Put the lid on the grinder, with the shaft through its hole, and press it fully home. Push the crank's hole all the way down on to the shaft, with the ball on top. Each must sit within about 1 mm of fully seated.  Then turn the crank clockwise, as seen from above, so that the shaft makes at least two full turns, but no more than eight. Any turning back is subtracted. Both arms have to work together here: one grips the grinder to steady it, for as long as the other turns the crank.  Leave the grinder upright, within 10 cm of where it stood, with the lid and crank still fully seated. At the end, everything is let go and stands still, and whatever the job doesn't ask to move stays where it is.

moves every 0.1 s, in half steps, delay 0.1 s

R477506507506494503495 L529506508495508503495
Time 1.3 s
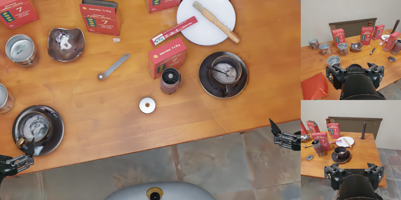C578 R588779303474559576595501532102e592736158 L417776291516557581598501480102e427728142

R452514514509488507495 L556510516489514507495
R442520514509486509500e525496508 L573506524489518509500
R465514507505490505500e532486504 L546500516495512505500e434482521
R465516505503490505495 L546502514494512503494e425476528
R452518512507488507495 L559514512487516506494
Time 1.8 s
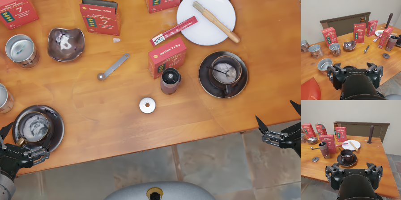C578 R579781306465553578592502540097e594736159 L428777294520562576596504471098e417728147

R442520514511484508500 L576508521489520509500
R465514507505490505500 L546504514495512505500
R467514508505490505495 L546510506491512505495
R452514514509486507495 L559512514489514507495e372426622
R444522514509486509500 L571514516486520510500e373424658
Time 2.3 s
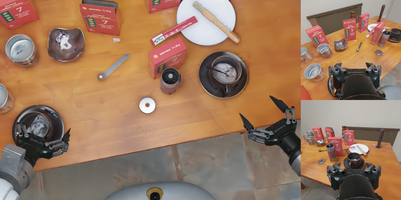C578 R567784309453544577586503551090e596739162 L442781298525571566591505459090e389717166

R466514509505492505500 L543508508493514505500
R464514509505490505495e514512518 L541506512493514505494
R452514514509486505495e514520528 L556512516489514507494e438426671
R444520514509484507500 L563512523488518511500e456466670
R464514509505492505500 L529512510493512509500
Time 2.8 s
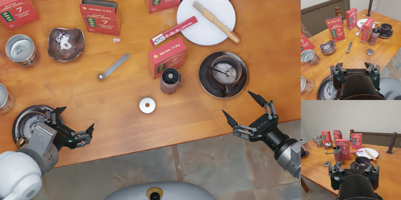C578 R555787312443535574580504560084e598745168 L458783302530578555584506447083e369704200

R466514509505492505495 L548510515491514507494e497512598
R452516514509486507495 L562510521489516509494
R443520516509484507500 L569516524486520512500e509460685
R466516509505492505500 L552514521488516513500e510456659
R464514509505492505495 L557518524485522518494e523438685
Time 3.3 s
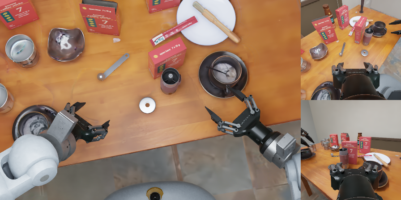C578 R544790315434527570573503568079e598750175 L468784304533581549580503440077e368705219

R452516512509486505495 L560520531485524520494e540424705
R443518516511484508500 L564522535485526524500e560412712
R466516509505492505500 L534516533491518521500e552418652
R462516511505490505495 L528514534494516517494e557432617
R447516515509486507495 L545518524488518513494
